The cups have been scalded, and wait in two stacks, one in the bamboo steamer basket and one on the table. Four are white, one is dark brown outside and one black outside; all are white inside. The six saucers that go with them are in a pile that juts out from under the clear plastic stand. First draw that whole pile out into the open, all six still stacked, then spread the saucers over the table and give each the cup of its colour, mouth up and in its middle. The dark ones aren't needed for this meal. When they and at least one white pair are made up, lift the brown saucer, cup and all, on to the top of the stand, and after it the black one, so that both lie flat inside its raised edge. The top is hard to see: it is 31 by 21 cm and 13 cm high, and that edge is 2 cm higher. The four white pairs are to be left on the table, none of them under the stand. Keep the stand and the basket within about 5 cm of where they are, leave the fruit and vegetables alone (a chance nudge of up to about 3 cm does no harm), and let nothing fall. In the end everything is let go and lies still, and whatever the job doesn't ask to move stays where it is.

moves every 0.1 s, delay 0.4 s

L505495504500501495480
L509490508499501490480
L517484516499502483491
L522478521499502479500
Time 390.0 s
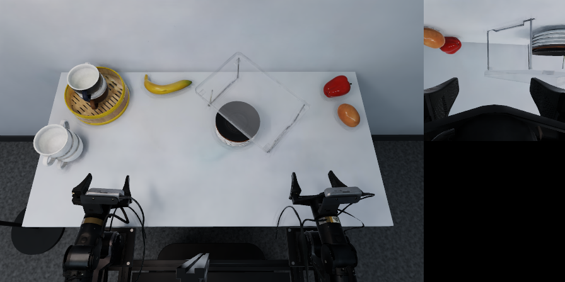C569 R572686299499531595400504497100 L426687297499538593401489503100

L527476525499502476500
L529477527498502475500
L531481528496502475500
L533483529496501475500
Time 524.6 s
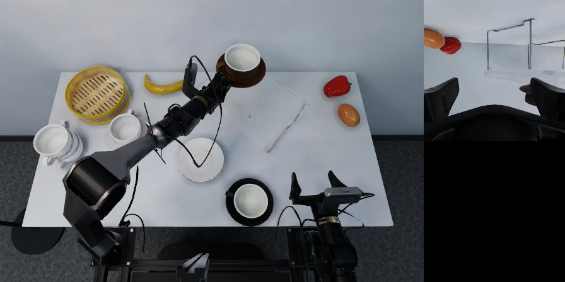C569 R572686298499531595400504497100 L515669366557534575479594473004

L499515496495500504498
L499517498495500503498
L500517499495500502498
L500518500495499501498
L499517500496499502498
L500518501496499502498
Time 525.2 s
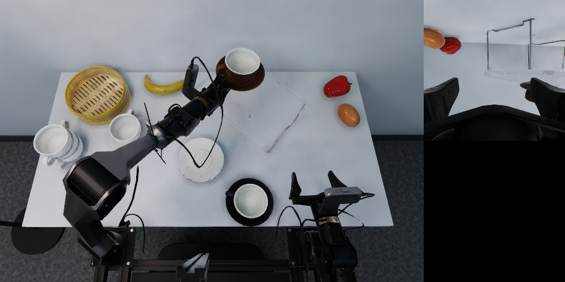C569 R572686298499531595400504497100 L514671364556539573475592470004

L500519501495499502498
L500520501495499502498
L500521501495499502498
L500518501496500501498
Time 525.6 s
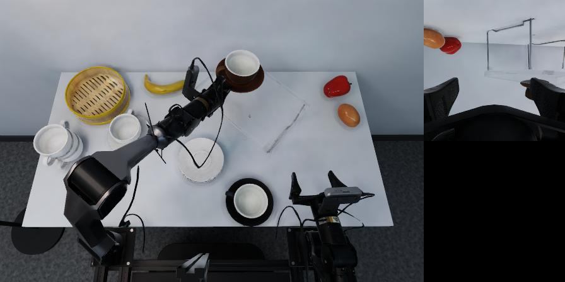C569 R572686298499531595400504497100 L514673364556541572473591469004

L501514501497500501498
L500511501497499500498
L499510501
L499510501
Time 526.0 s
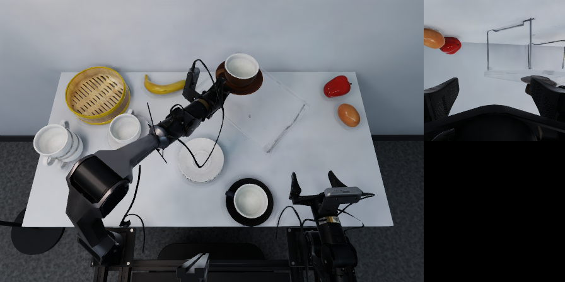C569 R572686298499531595400504497100 L514677364555544571472590466004

L500510501
L500509501
L500506501
L500502500
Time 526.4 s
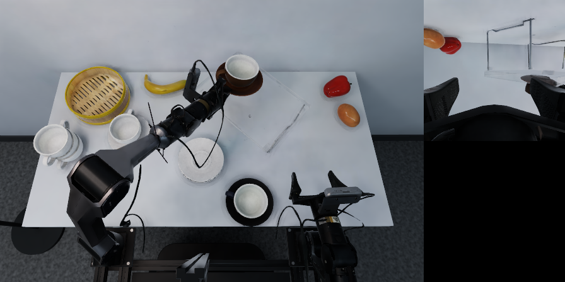C569 R572686298499531595400504497100 L514677364555544571472590466004

hold
hold
hold
L500501500498500502514
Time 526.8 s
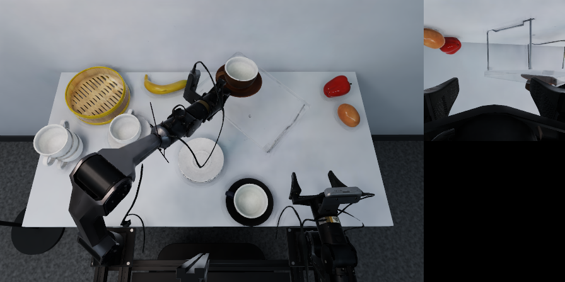C569 R572686298499531595400504497100 L514680364554546570472589464004

L500503500495500504508
L498506497491500507500
L494519492486500511500
L490527487483500513500
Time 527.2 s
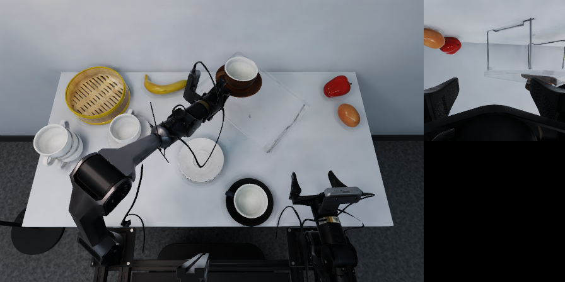C569 R572686298499531595400504497100 L514679365554546571472589464007

L488532483482500514500
L486532481484500512500
L485529480486500510500
L484521478488500509500
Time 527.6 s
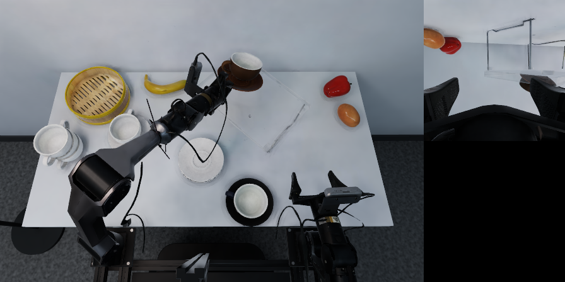C569 R572686298499531595400504497100 L515673366553549570470587462012

L481515475489500509500
L478513468488500509500
L475513463488501509500
L479527455488503509500
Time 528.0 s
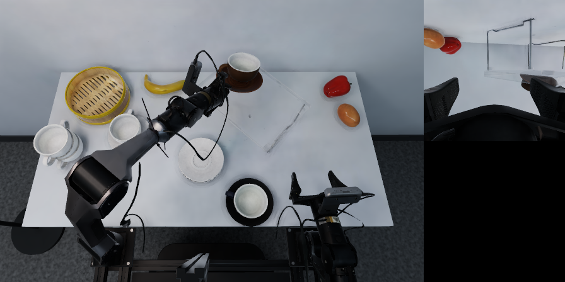C569 R572686298499531595400504497100 L513672363551555566466583457011

L485541450488505509500
L490550449488505509500
L492552450489506509500
L492551451490506508500
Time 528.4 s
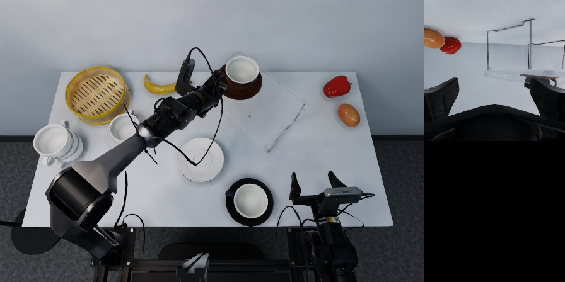C569 R572686298499531595400504497100 L508663355551555566465583457011

L491550452491507509500
L491550451491507509500
L491550449491508509500
L490549450491508509500
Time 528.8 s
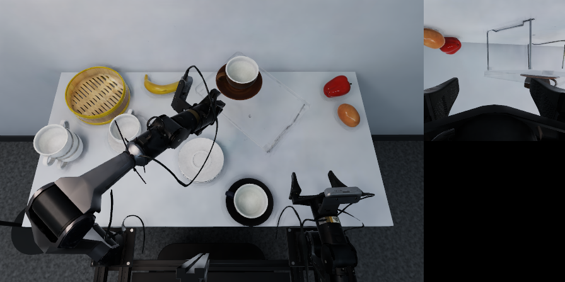C569 R572686298499531595400504497100 L508668341555558561461582457011

L490549450491508509500
L490549449491508509500
L490548449491509509500
L489549449492510510500
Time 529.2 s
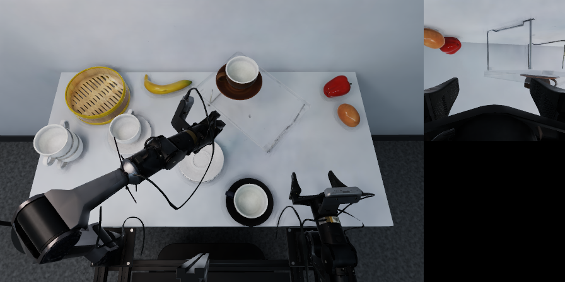C569 R572686298499531595400504497100 L508674328559558556457581461011

L488548449492510510500
L487548449492510510500
L487548449492511510500
L487548449492511510500
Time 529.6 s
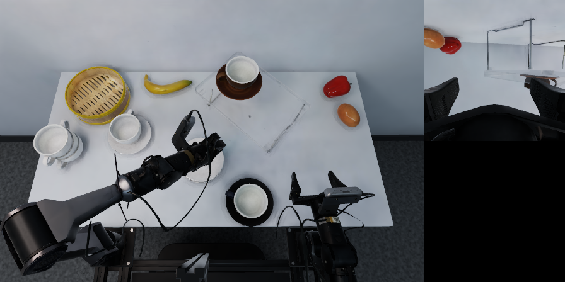C569 R572686298499531595400504497100 L508680314564559549453581465011

L486547449493512510500
L485547449493513511500
L484546449494513512500
L484546451494513512500
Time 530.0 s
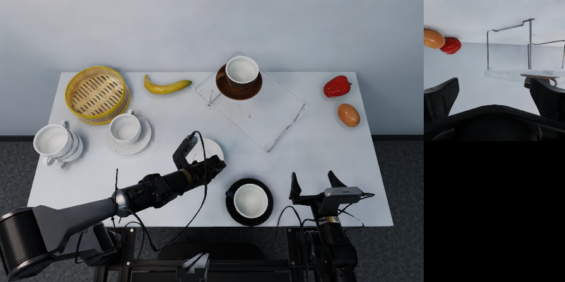C569 R572686298499531595400504497100 L508685300569559541449580470011

L484548457495511512500
L483549464495509511500
L483550470497508511500
L482548476496505512500
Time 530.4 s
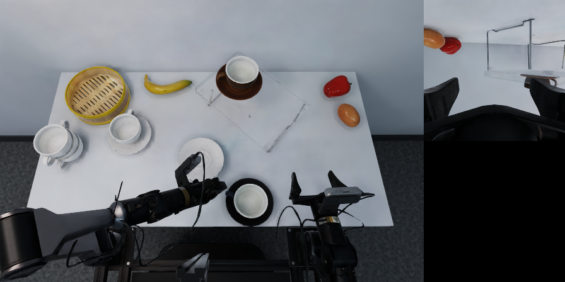C569 R572686298499531595400504497100 L509691286574560530445580477011

L482547483496503513500
L482547489496501513500
L481547492496501513500
L480545492496501512500
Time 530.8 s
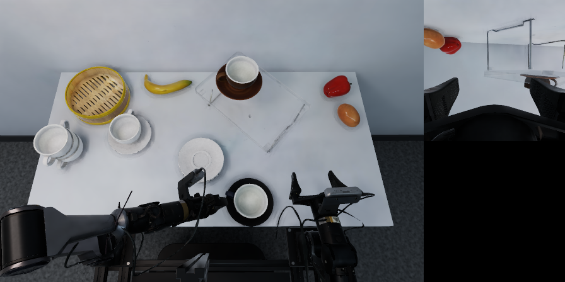C569 R572686298499531595400504497100 L510695277578558523445582483011

L480543492496501512500
L480543493496500513500
L480543493496500513500
L479542492496500513500
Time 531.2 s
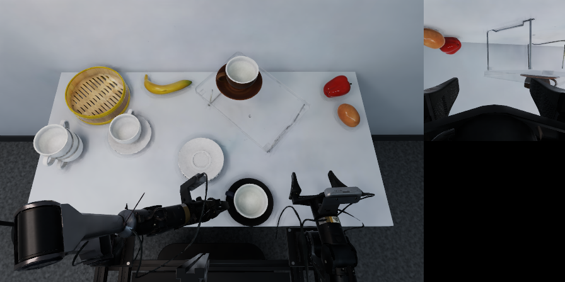C569 R572686298499531595400504497100 L511699277579557523446582483011

L478539492495501513500
L477536492495501514500
L477535492495500514500
L477535492495500514500
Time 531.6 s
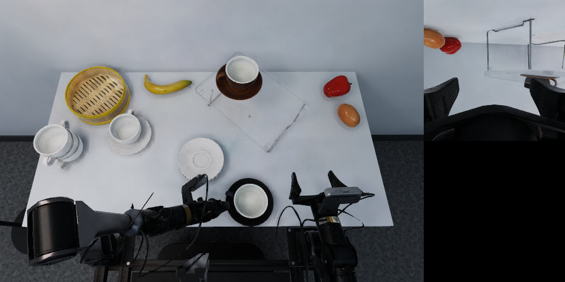C569 R572686298499531595400504497100 L512702277580556524447583484011

L477535492495500514500
L480529494496500512500
L486519496497500508500
L493509498499500504500
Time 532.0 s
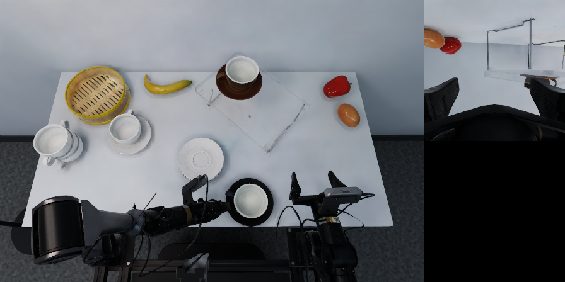C569 R572686298499531595400504497100 L511704276579557523446582484011

L497504499
hold
hold
hold
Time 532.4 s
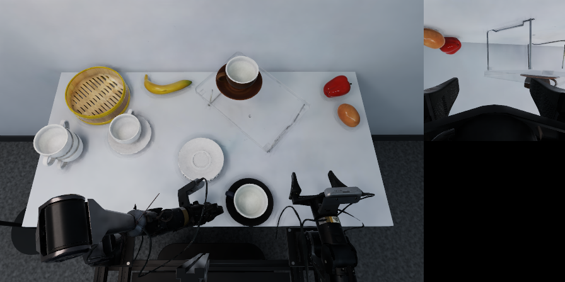C569 R572686298499531595400504497100 L506711275573565521438576481011

hold
L509504503500500500511
L516508505500500500511
L519506506500500499506
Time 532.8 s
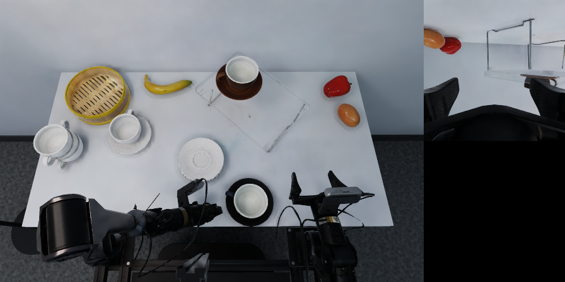C569 R572686298499531595400504497100 L506711275573566521437575481011

L520503507
L518502506
L517501505
L514499504
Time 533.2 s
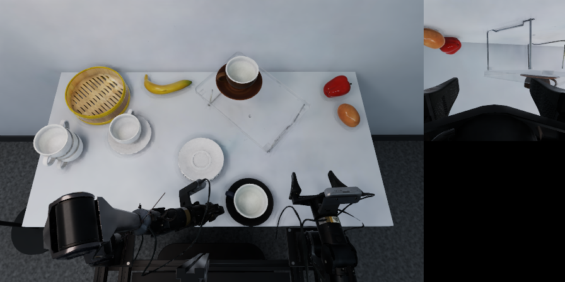C569 R572686298499531595400504497100 L508715275571568520435574481022

L512498504
L512499504
L513499504
L514499504
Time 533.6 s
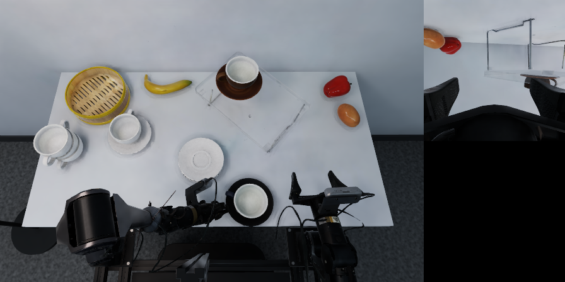C569 R572686298499531595400504497100 L512717276571568520435574481022

L513499504
L510499502
L506499501
L504499501
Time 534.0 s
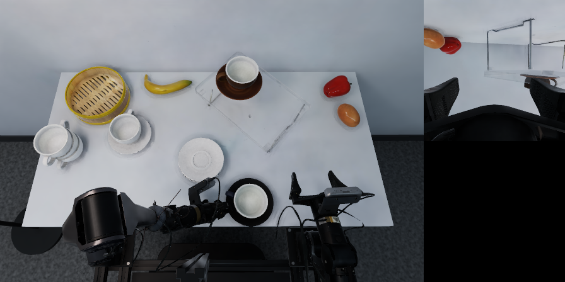C569 R572686298499531595400504497100 L514718277571567520435574481022

L503499501
L503499501
L503499501
L503499501
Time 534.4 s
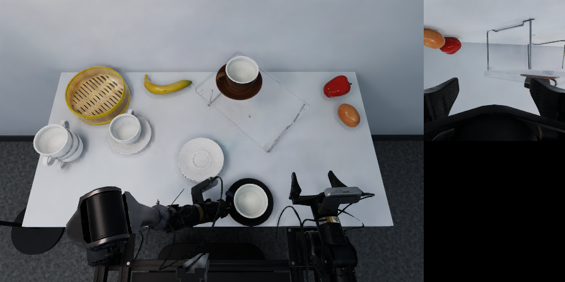C569 R572686298499531595400504497100 L516718278572566521436575481022

L502499500
hold
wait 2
L501499500500500500478
L501499500500500500478
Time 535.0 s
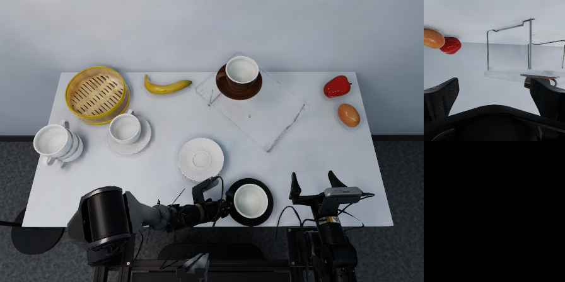C569 R572686298499531595400504497100 L516718278572566520437575481022

L500499500500500500492
L498502499500500501493
L498502500500500501493
L498502500500499501493
L498502500
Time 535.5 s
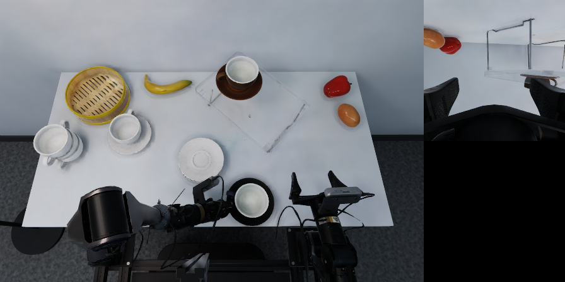C569 R572686298499531595400504497100 L517717278573565521438576481008

L498502500
L498499500501500496493
L499496500503500491493
L500493500504500488493
L501490500504500487494
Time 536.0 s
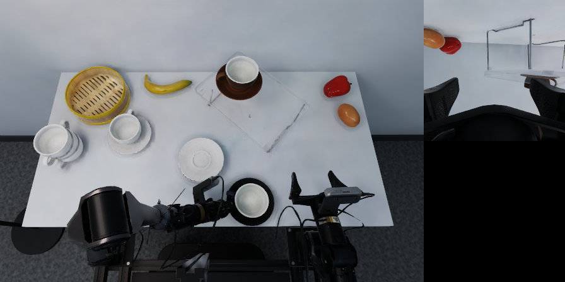C569 R572686298499531595400504497100 L517717278573565521437576481008

L503488501504500487495
L504486502504499487496
L506485502504500488496
L508484503504500488497
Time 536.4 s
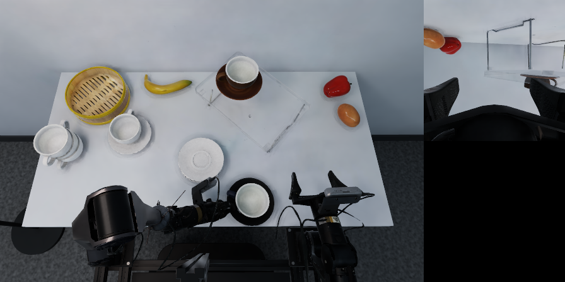C569 R572686298499531595400504497100 L517716278579557523446582484006

L508481503504500489498
L509477503504500488498
L509474503504500488498
L510470504504500487498
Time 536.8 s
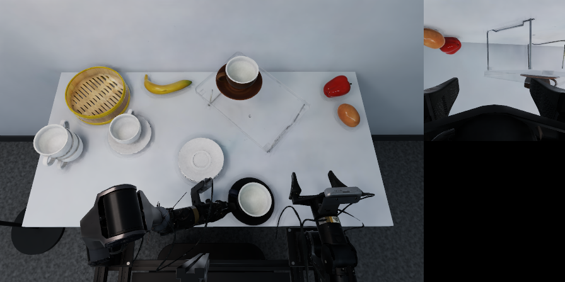C569 R572686298499531595400504497100 L518713278584548524454588486003

L510471504504500488498
L511472503504500488498
L511472503504500488498
L511472504504500488498
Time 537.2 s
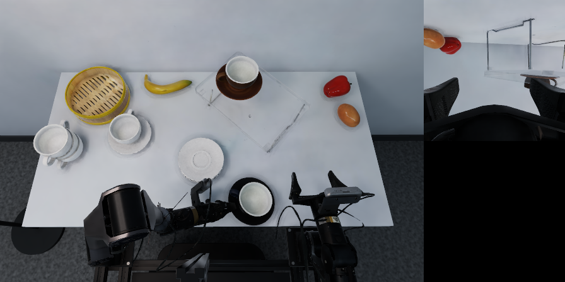C569 R572686298499531595400504497100 L518713278585546525456589487003

L510472504504500488498
L511472504504500488498
L511473504504500489498
L510475503503500490498
L509479503503500491498
L507485502502500494498
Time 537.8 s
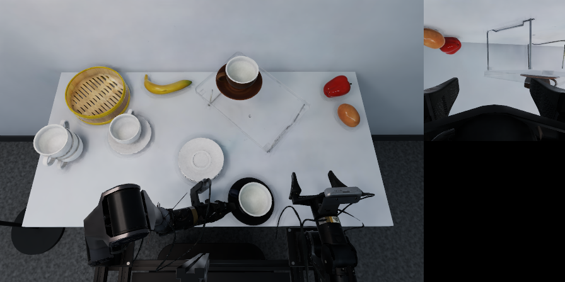C569 R572686298499531595400504497100 L518713278586545525456589487003

L505490502502500496498
L504492502501500496498
L503494501501500497498
L503494500
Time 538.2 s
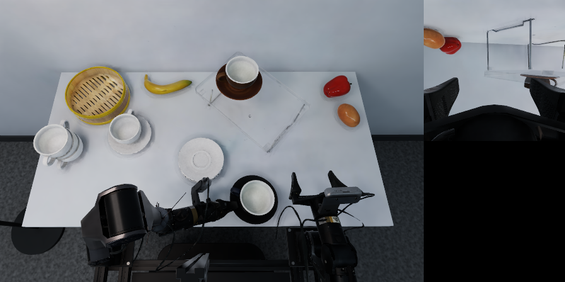C569 R572686298499531595400504497100 L520709279588540526462592488003

L502495500
L502495501
L502495501
L502495501
L502495501
L501495500
L501495500
L502495500
L501495501
L501495501
L496483500501499496498
L490471499501499494498
L487461509501496495498
L485460518500493498498
L484465525499491503498
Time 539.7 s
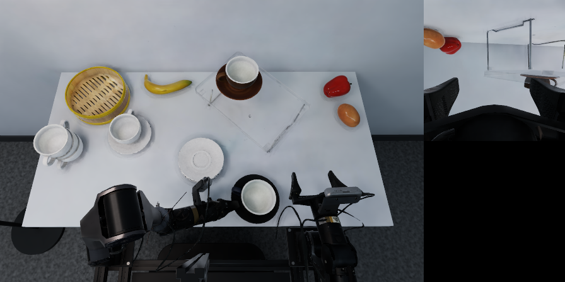C569 R572686298499531595400504497100 L520707279589538526464593489003

L481478526496491509498
L480487526494491514498
L481489526493491514498
L486489529493491514498
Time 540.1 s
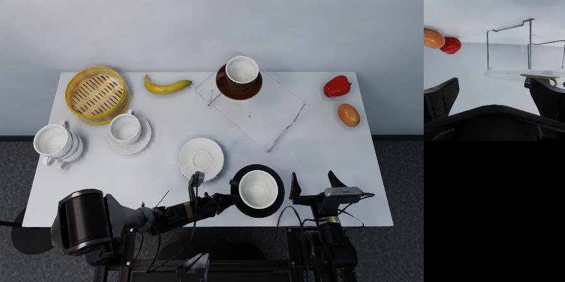C569 R572686298499531595400504497100 L518684284593520532481598494003

L491488531493490513498
L501498533493492513498
L510507534492493513498
L510516528492495513498
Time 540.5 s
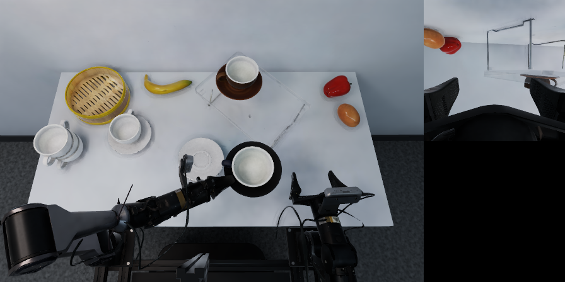C569 R572686298499531595400504497100 L514671294588520543482598492003

L515525527491496514498
L518530529491496514498
L516531525491497514498
L516530528491496513498
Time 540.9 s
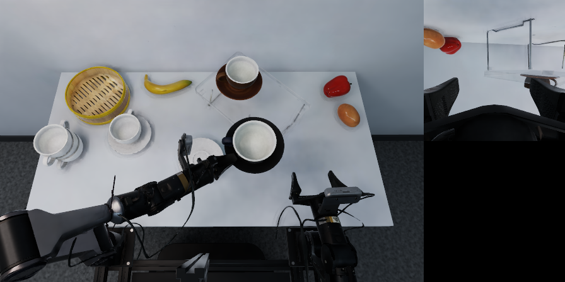C569 R572686298499531595400504497100 L517661305584519550484598491003

L517528531491496513498
L515527527491497512498
L513527527491497512498
L512527525491497512498
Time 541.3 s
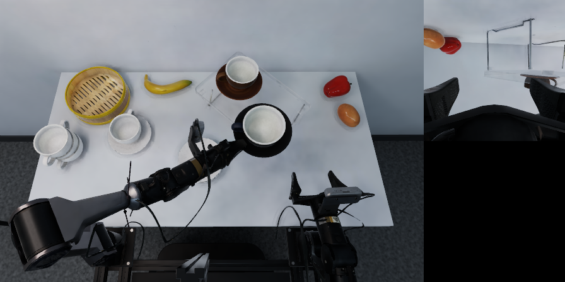C569 R572686298499531595400504497100 L524662315582521553482598489003

L511527523491497512498
L508527518491498512498
L505526515491498512498
L503526513491498512498
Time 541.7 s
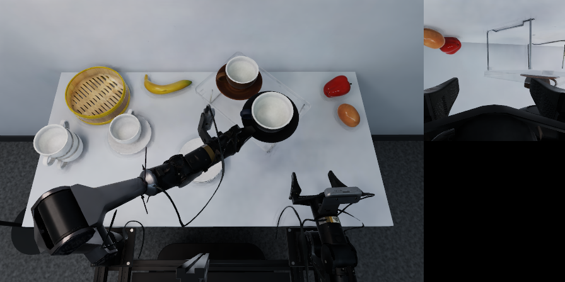C569 R572686298499531595400504497100 L530662325580522556482598487003

L502526511492498512498
L501526509492499511498
L500525507492499511498
L499525507491498511498
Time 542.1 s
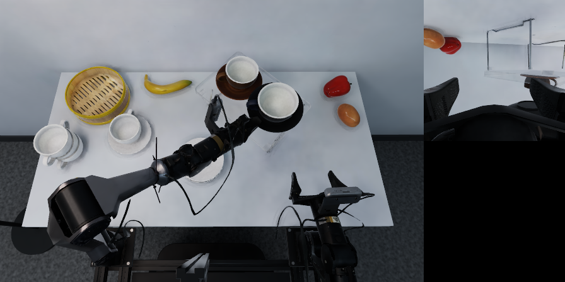C569 R572686298499531595400504497100 L534663331578523558481597486003

L500525506491499511498
L500525506491499511498
L498525503491499511498
L496525501492500511498
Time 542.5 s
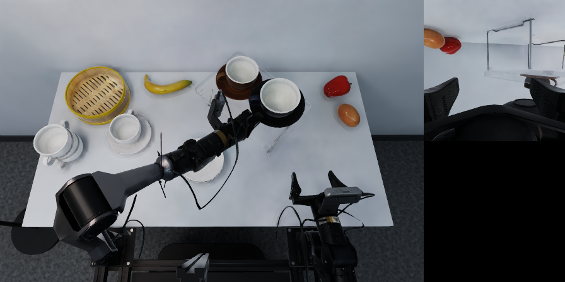C569 R572686298499531595400504497100 L535663334577524559481597486003

L496524499492500511498
L496524499492500510498
L496524498492500511498
L496524499492500511498
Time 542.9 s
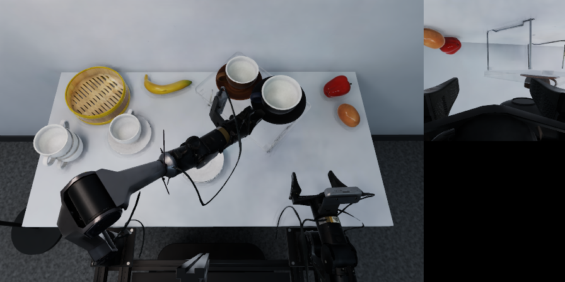C569 R572686298499531595400504497100 L536663336577524559481597485003

L496523498492500510498
L496521498493500509498
L496519497494500507498
L497514498496500506498
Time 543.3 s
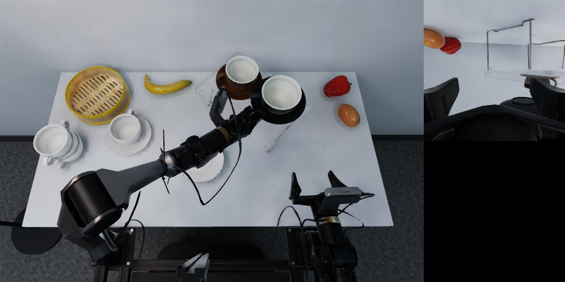C569 R572686298499531595400504497100 L536664336576526559479597484003

L497510498497500504498
L498506499498500502498
L499502500
hold
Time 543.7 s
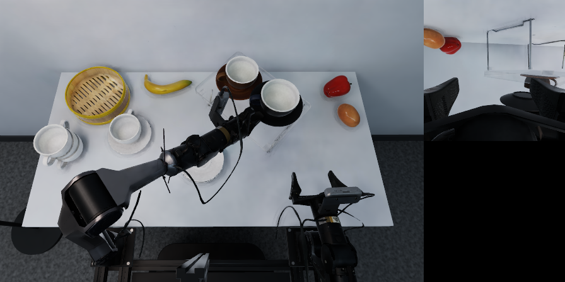C569 R572686298499531595400504497100 L536668336575533558474594480003

hold
hold
L498508499498499503498
L496515498497499505498
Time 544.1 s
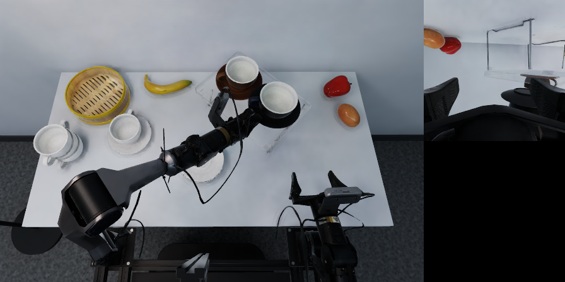C569 R572686298499531595400504497100 L535669336574535557472594478003

L496514498497499505498
L498516498496499504498
L499517498497500504498
L499517498497500503498
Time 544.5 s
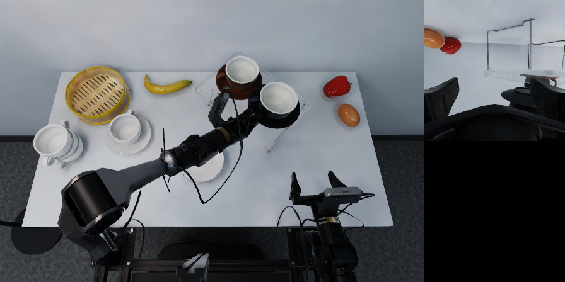C569 R572686298499531595400504497100 L534670336573537557470593478003

L499512498498500503498
L499511498498500502498
L500512498498500502498
L500513498497500502498
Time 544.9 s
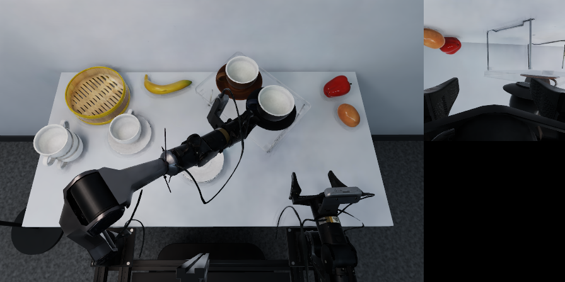C569 R572686298499531595400504497100 L534674336571541557467591475003

L500514498497500503498
L500512498497500502498
L500508498
L500505499
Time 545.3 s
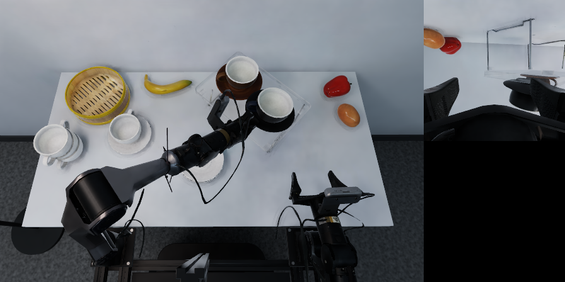C569 R572686298499531595400504497100 L534677336571543556466590474003

L500502498
L500502498
L500502498
L500502498
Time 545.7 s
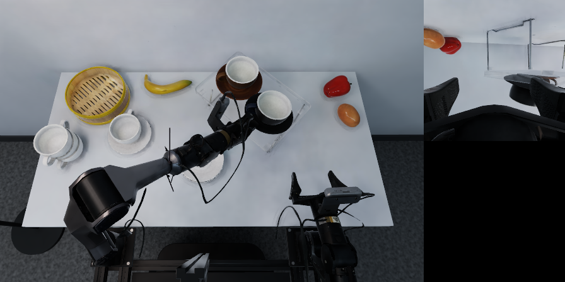C569 R572686298499531595400504497100 L534679335570546555464589471003

L500502499
L500502499
L500502499
L500502499
L499502500
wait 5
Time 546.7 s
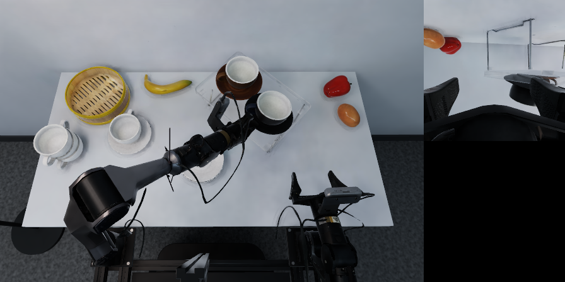C569 R572686298499531595400504497100 L534680335570546555464589471003

L500502500498500503514
L500502500497500505508
L498506498494500509500
L493515494490500513500
L488521490487500515500
L486523488486499516500
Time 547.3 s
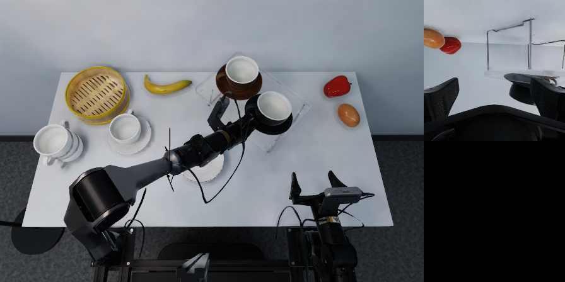C569 R572686298499531595400504497100 L535677336570545555465589473013

L483524486488499514500
L481522486490499512500
L479514483492500511500
L476509481492500510500
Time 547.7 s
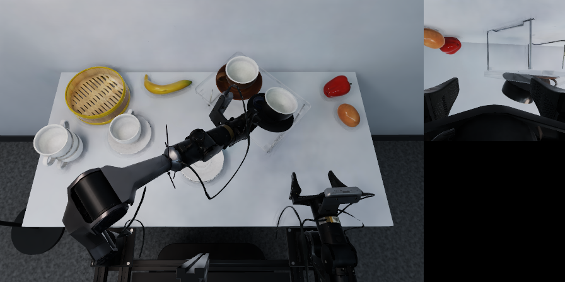C569 R572686298499531595400504497100 L534676335567553552458585467011

L475512480492500511500
L476515480492501511500
L477517480492501511500
L477516480492500510500
